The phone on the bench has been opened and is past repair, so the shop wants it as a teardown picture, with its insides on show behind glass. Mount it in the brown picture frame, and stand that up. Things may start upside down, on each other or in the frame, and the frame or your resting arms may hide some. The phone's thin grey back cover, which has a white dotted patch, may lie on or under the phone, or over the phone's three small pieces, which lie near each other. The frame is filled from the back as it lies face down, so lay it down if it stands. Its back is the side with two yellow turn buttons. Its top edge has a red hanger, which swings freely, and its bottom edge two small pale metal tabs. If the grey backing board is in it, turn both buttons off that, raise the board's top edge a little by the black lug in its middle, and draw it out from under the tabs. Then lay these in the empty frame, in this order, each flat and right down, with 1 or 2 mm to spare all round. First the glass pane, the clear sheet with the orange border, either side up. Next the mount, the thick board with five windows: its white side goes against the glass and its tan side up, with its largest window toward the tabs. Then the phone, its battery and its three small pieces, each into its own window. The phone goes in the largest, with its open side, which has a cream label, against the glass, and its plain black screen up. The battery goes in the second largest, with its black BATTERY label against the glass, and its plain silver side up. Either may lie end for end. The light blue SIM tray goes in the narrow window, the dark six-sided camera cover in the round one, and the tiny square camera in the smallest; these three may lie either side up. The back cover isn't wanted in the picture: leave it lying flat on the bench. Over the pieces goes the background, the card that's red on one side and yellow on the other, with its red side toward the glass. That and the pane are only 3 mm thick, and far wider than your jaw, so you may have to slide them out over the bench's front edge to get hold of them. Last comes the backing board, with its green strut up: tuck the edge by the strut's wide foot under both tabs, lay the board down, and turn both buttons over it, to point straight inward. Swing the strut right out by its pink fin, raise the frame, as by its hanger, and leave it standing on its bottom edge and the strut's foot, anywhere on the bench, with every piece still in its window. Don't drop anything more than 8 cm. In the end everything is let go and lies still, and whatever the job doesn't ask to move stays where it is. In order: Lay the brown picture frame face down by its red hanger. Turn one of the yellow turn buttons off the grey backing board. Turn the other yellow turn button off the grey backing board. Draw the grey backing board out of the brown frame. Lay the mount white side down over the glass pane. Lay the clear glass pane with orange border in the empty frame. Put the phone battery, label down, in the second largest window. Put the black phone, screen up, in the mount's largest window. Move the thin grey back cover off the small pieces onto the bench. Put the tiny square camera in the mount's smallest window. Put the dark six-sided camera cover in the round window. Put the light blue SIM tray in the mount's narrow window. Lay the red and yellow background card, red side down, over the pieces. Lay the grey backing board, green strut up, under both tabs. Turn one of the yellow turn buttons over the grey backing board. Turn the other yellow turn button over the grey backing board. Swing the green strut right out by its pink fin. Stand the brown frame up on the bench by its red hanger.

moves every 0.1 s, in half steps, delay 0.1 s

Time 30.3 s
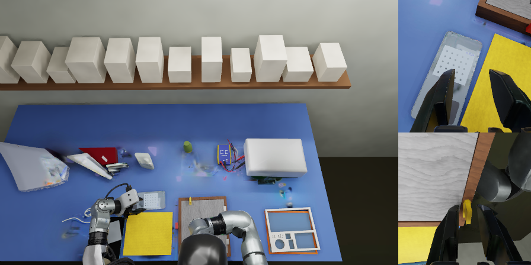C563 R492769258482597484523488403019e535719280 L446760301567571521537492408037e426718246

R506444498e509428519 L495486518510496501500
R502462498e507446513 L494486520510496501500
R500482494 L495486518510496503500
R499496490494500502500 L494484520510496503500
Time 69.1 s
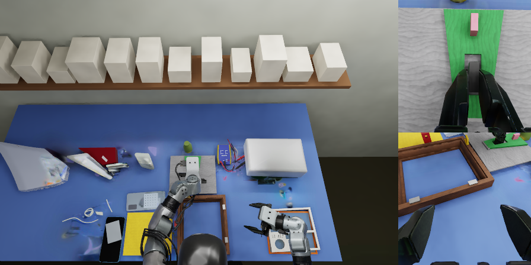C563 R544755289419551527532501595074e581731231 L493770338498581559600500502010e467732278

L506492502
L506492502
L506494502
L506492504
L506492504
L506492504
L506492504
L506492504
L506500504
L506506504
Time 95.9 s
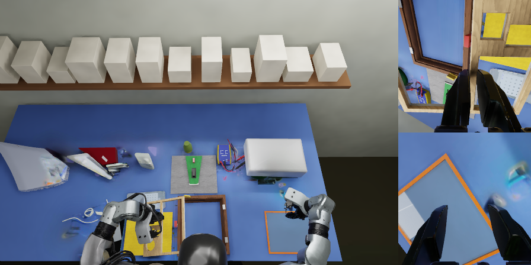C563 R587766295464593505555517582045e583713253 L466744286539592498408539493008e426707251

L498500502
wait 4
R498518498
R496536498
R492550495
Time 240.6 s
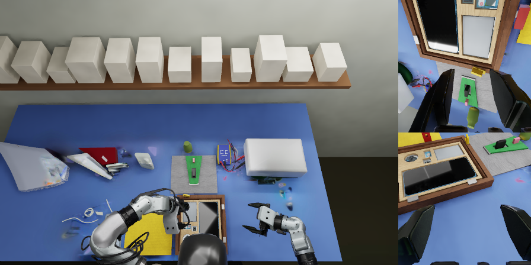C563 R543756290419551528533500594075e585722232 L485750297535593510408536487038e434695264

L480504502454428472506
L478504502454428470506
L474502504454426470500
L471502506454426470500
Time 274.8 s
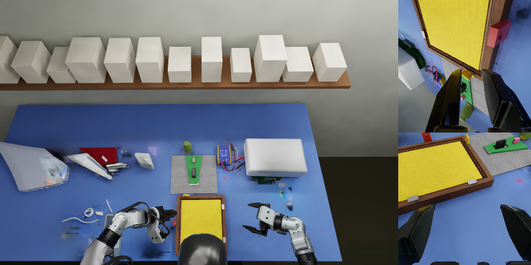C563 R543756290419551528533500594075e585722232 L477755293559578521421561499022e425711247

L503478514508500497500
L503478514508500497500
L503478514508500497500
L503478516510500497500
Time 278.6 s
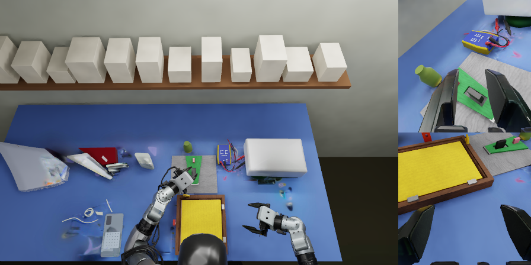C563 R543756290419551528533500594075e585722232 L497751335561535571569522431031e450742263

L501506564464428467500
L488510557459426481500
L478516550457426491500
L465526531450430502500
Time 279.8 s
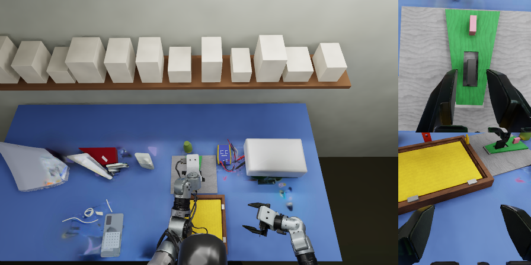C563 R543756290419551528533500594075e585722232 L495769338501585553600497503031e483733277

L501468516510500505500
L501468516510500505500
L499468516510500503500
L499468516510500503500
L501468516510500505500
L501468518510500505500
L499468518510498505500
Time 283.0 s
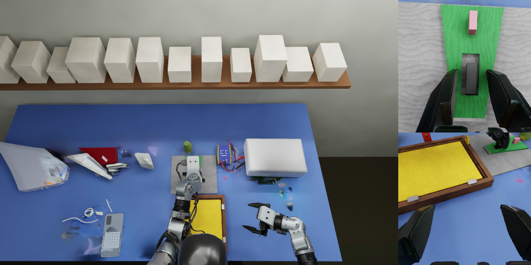C563 R543756290419551528533500594075e585722232 L495774339502583556600496503031e482735275

L496488506504500506500
L496488504502500506500
L496490504502500506500
L494488506502500506500
L496488506504500506500
L496488504502502506500
L496488506504500506500
L496488506502502506500
L496488506502500506500
L498488504502502506500
L498488506504500506500
L498488504504500506500
L496488506504500506500
L494488506502500506500
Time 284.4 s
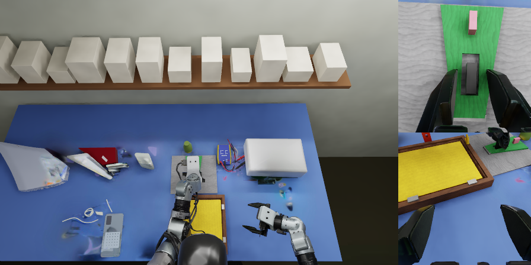C563 R543756290419551528533500594075e585722232 L495774339502583556600496503031e482735275

L496488506502500506500
L496488504502502506500
L496488506504500506500
L498488506504502506500
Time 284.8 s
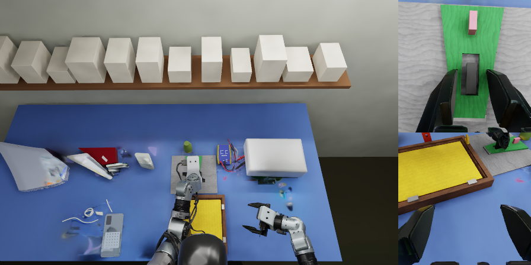C563 R543756290419551528533500594075e585722232 L495774339502583556600496503031e482735275

L495476510502500506500
L495466516502500506500
L497466514502500506500
L495468516506500504500
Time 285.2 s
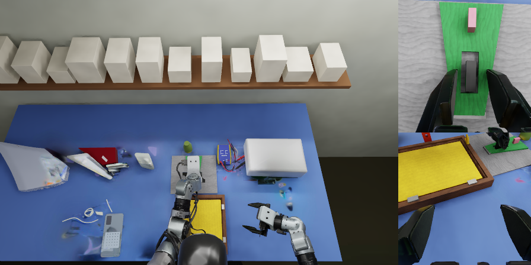C563 R543756290419551528533500594075e585722232 L495774338502585553600497502031e482734276

L497468518510500505500
L497468518510500505500
L497468518510500505500
L497468518510500505500
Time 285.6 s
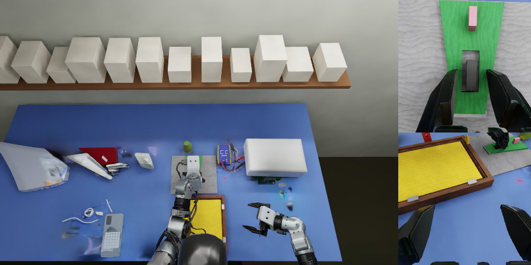C563 R543756290419551528533500594075e585722232 L495774338502585553600497502031e482733276

L497468518510500505500
L496468520510498505500
L496468520510498505500
L496468520510498505500
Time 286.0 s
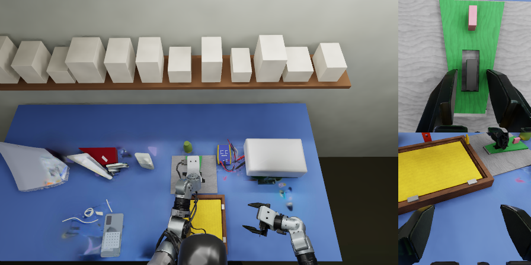C563 R543756290419551528533500594075e585722232 L495774338502585553600497502031e482733276

L496468520510500505500
L496468520510500505500
L499474516510500503500
L499476514510500503500
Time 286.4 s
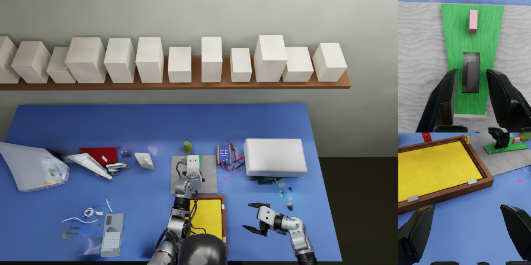C563 R543756290419551528533500594075e585722232 L495773339501585553600497503031e482733277

L499474514510500503500
L499476514508500505500
L499478512506500504500
L499480512506500502500
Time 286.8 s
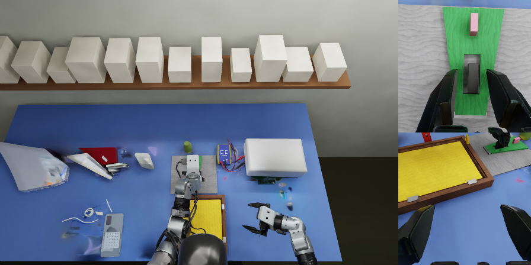C563 R543756290419551528533500594075e585722232 L495773339501584554600497503031e482733276

L501478512508500503500
L501476514508500503500
L499476514508500503500
L501478512506500502500
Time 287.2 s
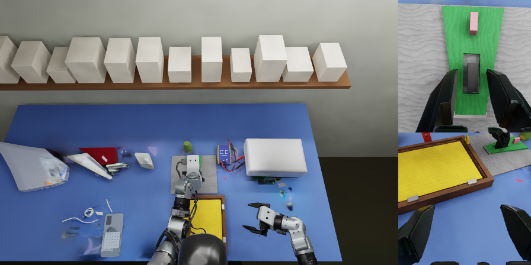C563 R543756290419551528533500594075e585722232 L495773339501584554600497503031e482733276

L499478512506500502500
L499478512508500503500
L501476514508500503500
L499476514508500503500
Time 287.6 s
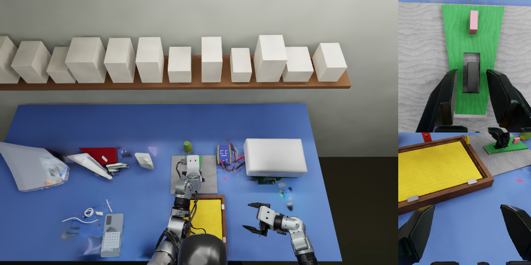C563 R543756290419551528533500594075e585722232 L495773339501584554600497503031e482733276

L499478512508500505500
L501476514508500503500
L501476514508500503500
L501478512506500502500
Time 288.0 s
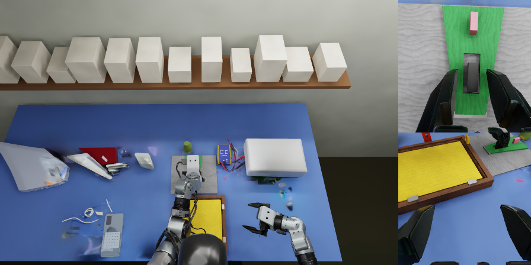C563 R543756290419551528533500594075e585722232 L495773339501584554600497503031e482733276

L501478514508500503500
L499478514508500503500
L499476514508500503500
L499476514508500505500
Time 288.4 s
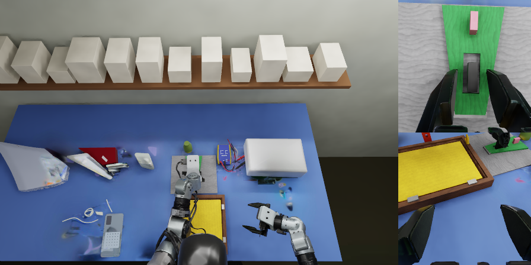C563 R543756290419551528533500594075e585722232 L495773339501584554600497503031e482733276

L499476514508500505500
L499480514508500503500
L501482514508500503500
L499480514508500503469
L497482512506500504469
L499482512506500504482
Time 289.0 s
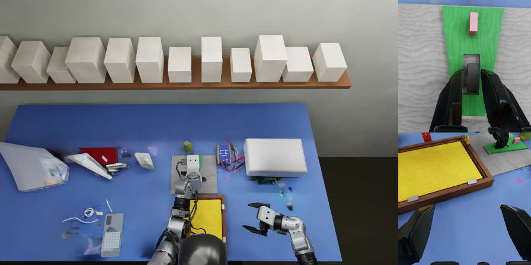C563 R543756290419551528533500594075e585722232 L495773339501584554600497503010e482733276

L499482512506500504491
L499482512506500502491
L499482512506500502491
L499482512506500502491
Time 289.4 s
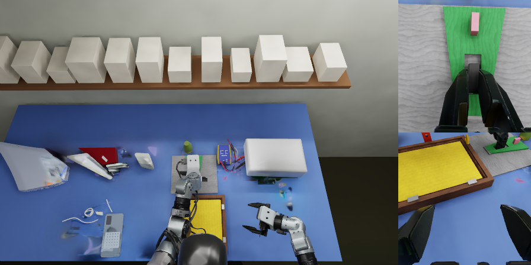C563 R543756290419551528533500594075e585722232 L495773339501584554600497503010e482733277

L499482512506500502491
L499482512506500502491
L499482510506500502491
L499482510506500502491
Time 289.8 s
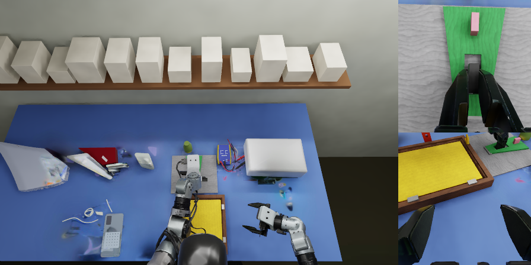C563 R543756290419551528533500594075e585722232 L495773339500584554600498503010e482733277

L499482510506500502491
L499482510506500502491
L499482510506500502491
L499482510506500502491
L499482510506500502491
L499486508
L500492504
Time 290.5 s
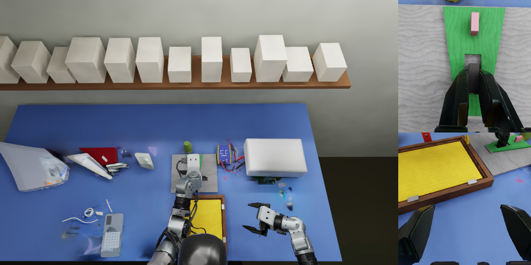C563 R543756290419551528533500594075e585722232 L495772340500583556600498503010e482732277

L500494504
L500494504
L500496502
hold
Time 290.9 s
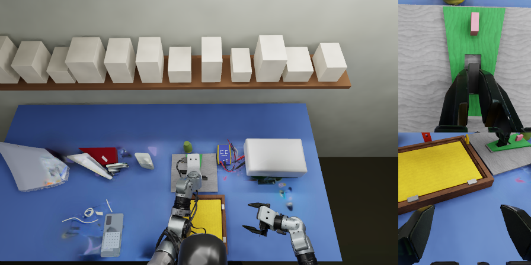C563 R543756290419551528533500594075e585722232 L495771340500583556600498503010e483732277

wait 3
L500464494
L499430486
L502420480500506498491
L506432474500512496491
L509458465496532500491
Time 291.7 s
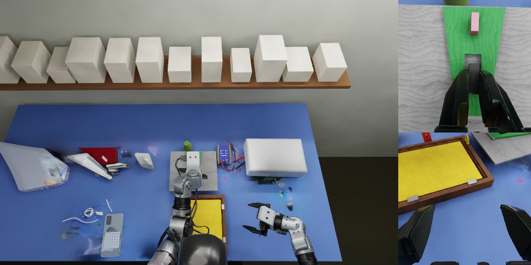C563 R543756290419551528533500594075e585722232 L494760338500582557600500500010e481730278

L511468457496552502491
L522482450496568502491
L541496435492576499491
L548504425488578497491
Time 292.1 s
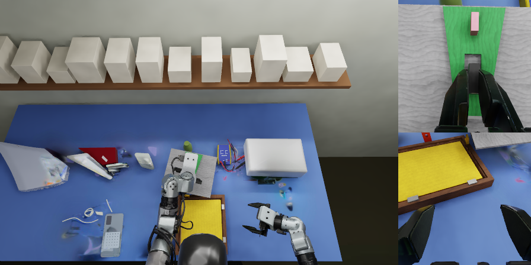C563 R543756290419551528533500594075e585722232 L493755332514583554595504470010e470730280

L536504425490574499491
L530504420490572499491
L528502418490572499491
L525498416492570499491
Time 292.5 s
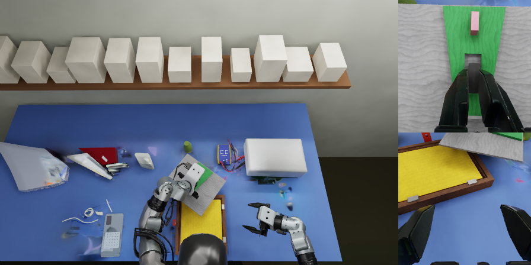C563 R543756290419551528533500594075e585722232 L497756319533586539574502433010e457726279

L518498417494568502491
L515496409496566502491
L513494403496564502491
L514492397496564500491e457462485
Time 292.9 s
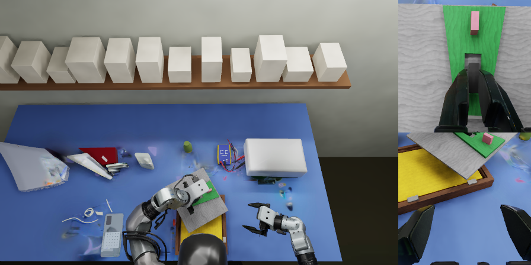C563 R543756290419551528533500594075e585722232 L499756303543588519541500409010e449721277

L514492397496564500491e461458485
L513504413496554498491
L518516421494548496491
L509510467498524496491
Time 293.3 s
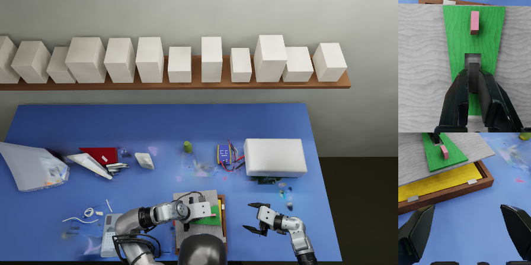C563 R543756290419551528533500594075e585722232 L500757286545589500506497400010e444716276

L507500490500508496491
L505494508
L505492510502496494491
L503492510500496496491
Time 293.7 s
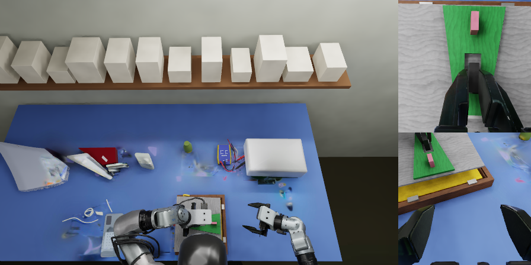C563 R543756290419551528533500594075e585722232 L500758284545589497500497400010e444716275

L503492510500494496491
L503494512500494496491
L503492512500494496491
L503492512500494494491
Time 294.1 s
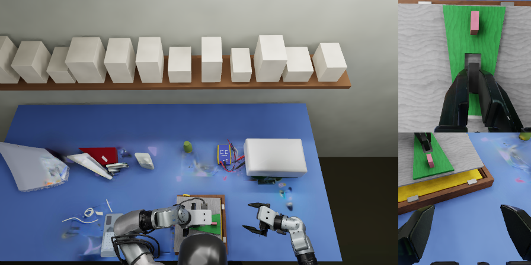C563 R543756290419551528533500594075e585722232 L500758284545589497500497400010e443716275

L503492512500494494491
L505492512502494494491
L503492512502494496491
L503492510500494496491
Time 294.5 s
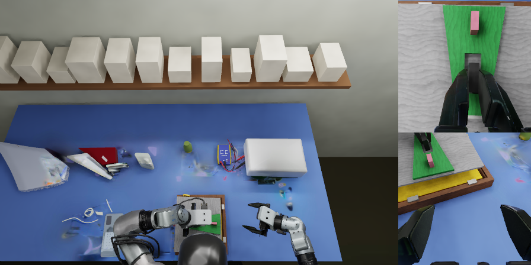C563 R543756290419551528533500594075e585722232 L500758284545589498500498400010e443717275

L503492510500494496491
L505490510500496494491
L505490510500496494491
L505490510500494494491
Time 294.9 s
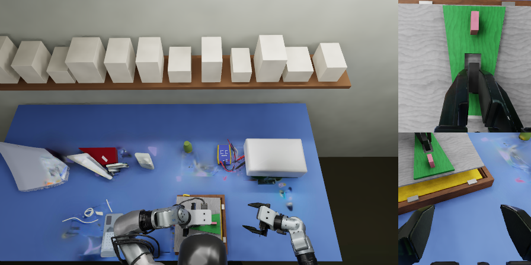C563 R543756290419551528533500594075e585722232 L500758284545589497500497400010e443717275

L503492512502494496491
L503492512500494496491
L503492510500496496491
L505492510500494494491
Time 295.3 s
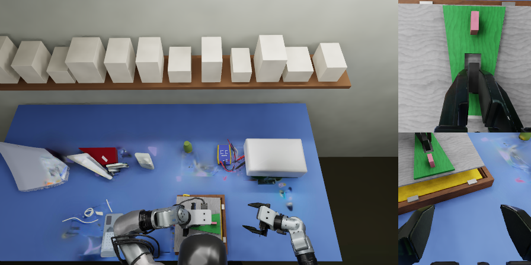C563 R543756290419551528533500594075e585722232 L500758284545589497500497400010e443717275

L505492512500494494491
L505490512500494494491
L505490510500496494491
L503490512502494496491
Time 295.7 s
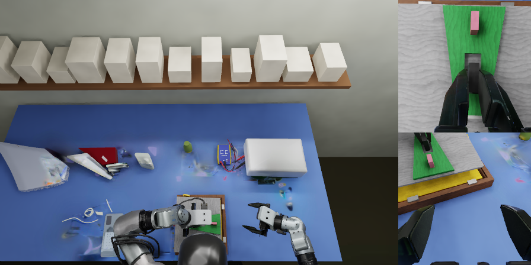C563 R543756290419551528533500594075e585722232 L500758284545589497500497400010e443717275

L503490514502494496491
L503492512502494496491
L505490510500496494491
L505490510500496494491
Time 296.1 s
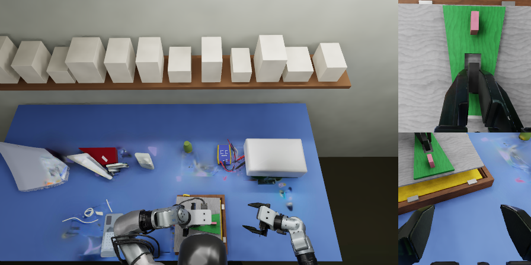C563 R543756290419551528533500595075e585722232 L500758284545589498500497400010e443717275

L507496515500494494491
L507504519502494494491
L506510521502494494491
L506512521502494494491
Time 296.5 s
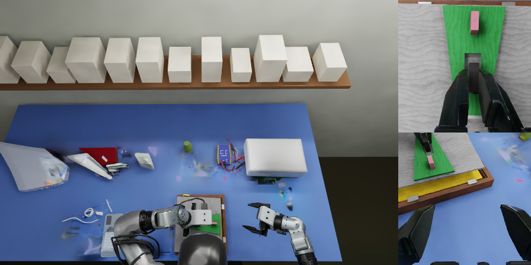C563 R543756290419551528533500595075e585722232 L501760284545589497499497400010e443717275

L505506518502494494491
L505500516502494494491
L505494514500494494491
L503494514500492496491e496492498
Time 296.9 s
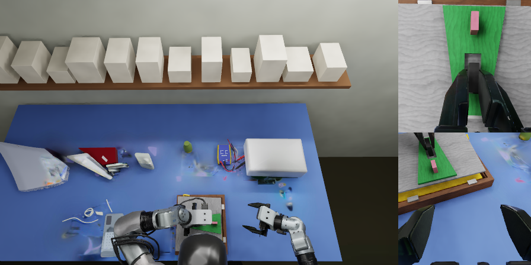C563 R543756290419551528533500595075e585722232 L501761285546589498499498400010e443718275

L501494512500494496491
L501492510500494496491
L503492510500494494491
L505492512500494494491
